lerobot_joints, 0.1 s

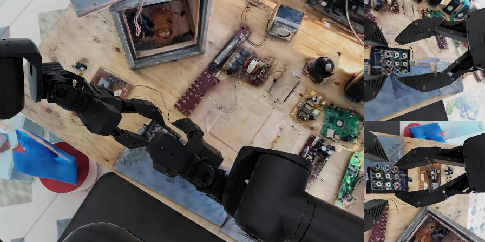R joints -56 -30 98 -119 -52 47 -12, 262 119 181, 14 57 -81, 99 -5 13, 67. L joints 20 71 -23 -120 -2 1 -30, 264 161 176, 23 -63 -74, -94 5 -34, 49. Camera 162 19 1003, 18 11 -98, 53 -85 0
{"right_j1.pos": -56.3, "right_j2.pos": -29.8, "right_j3.pos": 98.1, "right_j4.pos": -118.9, "right_j5.pos": -52.1, "right_j6.pos": 46.7, "right_j7.pos": -12.0, "right_grip.pos": 62, "left_j1.pos": 20.2, "left_j2.pos": 70.7, "left_j3.pos": -23.1, "left_j4.pos": -119.7, "left_j5.pos": -2.5, "left_j6.pos": 1.3, "left_j7.pos": -30.1, "left_grip.pos": 45}

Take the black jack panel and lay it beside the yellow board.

{"right_j1.pos": -56.3, "right_j2.pos": -29.6, "right_j3.pos": 98.1, "right_j4.pos": -118.9, "right_j5.pos": -52.3, "right_j6.pos": 46.9, "right_j7.pos": -12.1, "right_grip.pos": 63, "left_j1.pos": 20.2, "left_j2.pos": 70.7, "left_j3.pos": -23.1, "left_j4.pos": -119.7, "left_j5.pos": -2.5, "left_j6.pos": 1.3, "left_j7.pos": -30.1, "left_grip.pos": 4}
